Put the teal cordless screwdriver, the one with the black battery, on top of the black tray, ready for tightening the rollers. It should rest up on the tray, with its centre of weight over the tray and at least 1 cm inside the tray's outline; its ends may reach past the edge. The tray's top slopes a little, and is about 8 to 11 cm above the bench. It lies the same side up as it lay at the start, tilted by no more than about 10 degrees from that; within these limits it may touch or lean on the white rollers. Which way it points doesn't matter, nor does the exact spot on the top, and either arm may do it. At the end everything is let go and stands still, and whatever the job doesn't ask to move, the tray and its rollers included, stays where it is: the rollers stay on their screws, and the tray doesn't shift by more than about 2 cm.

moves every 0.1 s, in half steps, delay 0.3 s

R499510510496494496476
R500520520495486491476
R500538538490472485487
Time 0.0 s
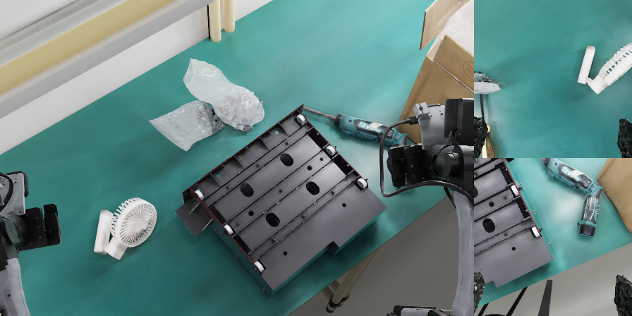C564 R584744372490588547598500519094 L408749341491591541598501519094

R498552554487460476500
R497568574484446468500
R496576586482436462500
R499578595483430460500
R502574601485426458500
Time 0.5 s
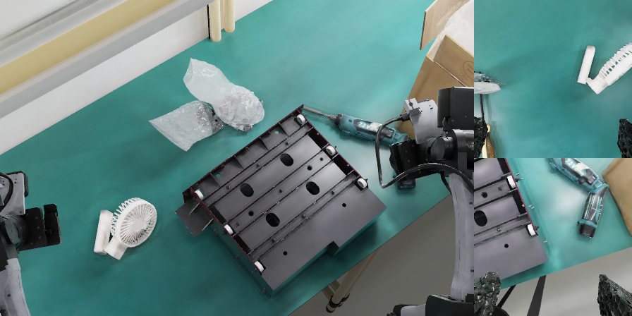C564 R584753378491593537594496533071 L408749341491591541598501519094

R508578606487426458500
R513586608487426458500
R519596609486432462500
R523598611486438464500
R528596606489446471500
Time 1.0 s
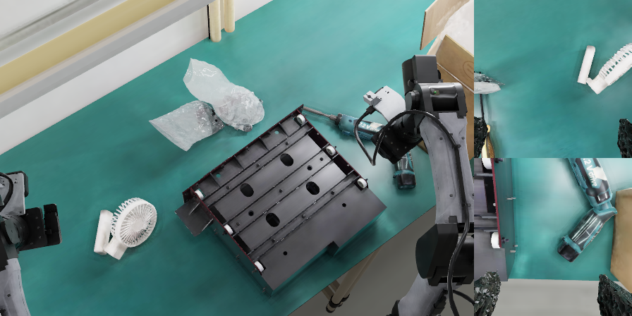C564 R584772398501598519570486570071 L408749341491591541598501519094

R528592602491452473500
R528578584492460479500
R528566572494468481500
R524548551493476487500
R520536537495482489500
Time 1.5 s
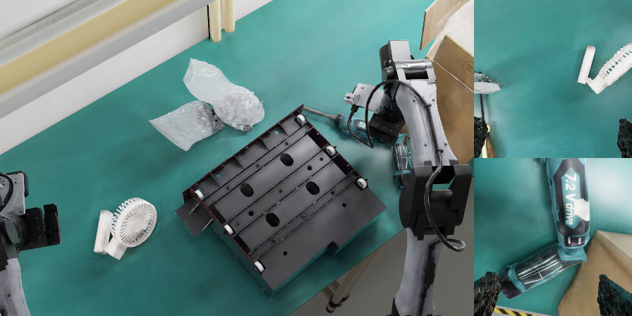C564 R587794419512599512543484589071 L408749341491591541598501519094

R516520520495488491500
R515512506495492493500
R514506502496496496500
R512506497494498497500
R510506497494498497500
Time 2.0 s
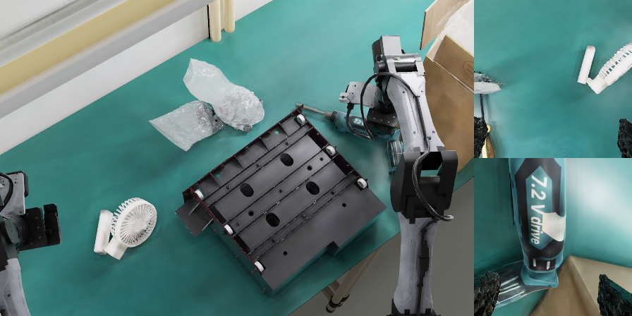C564 R589800427516598513533482593071 L408749341491591541598501519094

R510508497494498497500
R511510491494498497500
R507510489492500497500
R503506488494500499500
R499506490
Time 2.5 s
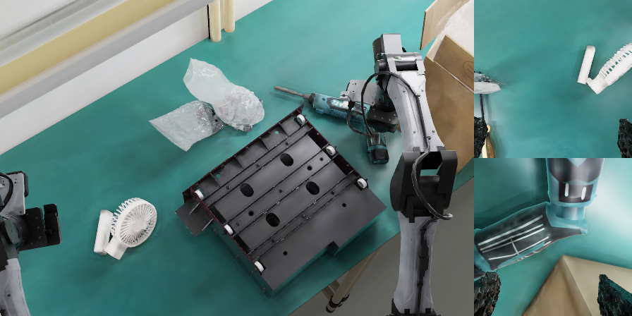C564 R590800428517598514532481593071 L408749341491591541598501519094

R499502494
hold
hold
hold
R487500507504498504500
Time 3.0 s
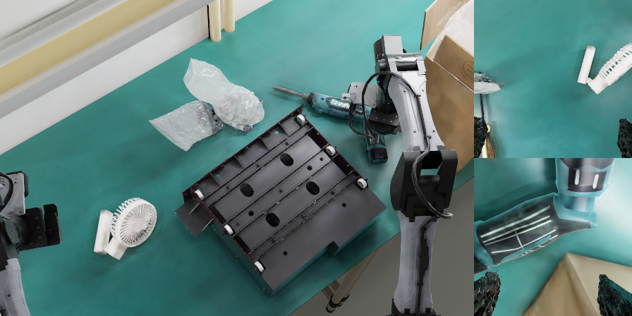C564 R590801427517598512531483593071 L408749341491591540598501519094

R474498517507498507500
R451494537514496514500
R429490554522494521500
R420486565527494525500
R410486566529492528500
R419486559525494525500
R433486555524496521500
R450488545518500516500
R462488534514502514500
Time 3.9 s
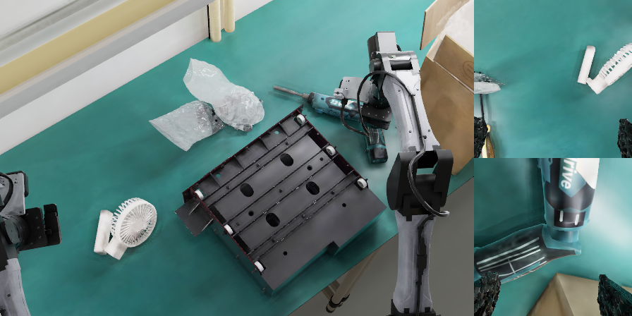C564 R582801433509598519529479593071 L408749341491591540598501519094

R466488528513502514500
R467490524513500512500
R467490524513500512500
R469490525511500511500
R474492517509500509500
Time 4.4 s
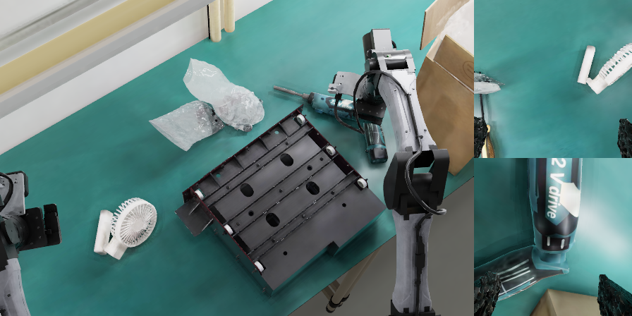C564 R580800435506597523529477593071 L408749341491591540598501519094

R480492512507500507500
R491496509
R498498502
hold
R502500496
